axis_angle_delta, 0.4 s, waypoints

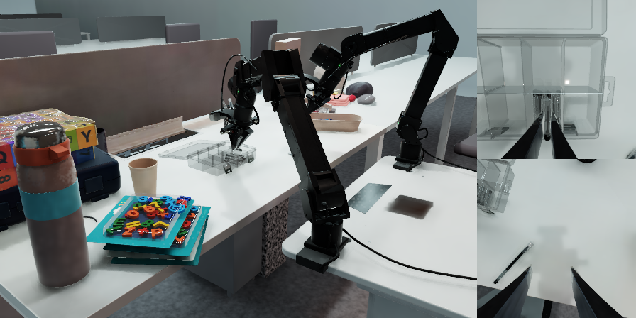R 310 -213 139, 48 10 -87, 20 -98 0, 48. L 442 17 54, 26 -2 -96, -4 -100 0, 9. Camera -282 964 465, 56 -75 -36, -80 -60 0

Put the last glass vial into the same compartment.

right position: 0.0 0.0 0.0; rotation: -0.05 -0.50 0.86 0.1; gripper: 4.8
left position: -0.1 -0.1 -0.8; rotation: -0.70 -0.49 -0.52 0.1; gripper: 0.4
